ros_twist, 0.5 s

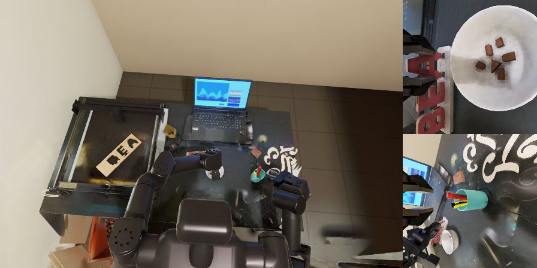R 377 -340 206, 51 42 -75, -62 78 2, 26. L 520 -34 58, 47 8 -88, -17 99 0, 39. Camera 55 17 1363, 41 1 -91, 8 -100 2

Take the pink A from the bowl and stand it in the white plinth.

right_twist: {linear: {x: 0.000, y: 0.000, z: 0.000}, angular: {x: 0.00, y: 0.00, z: 0.00}}
right_gripper: {position: 0.026}
left_twist: {linear: {x: -0.003, y: -0.003, z: -0.004}, angular: {x: 0.00, y: 0.00, z: 0.00}}
left_gripper: {position: 0.000}
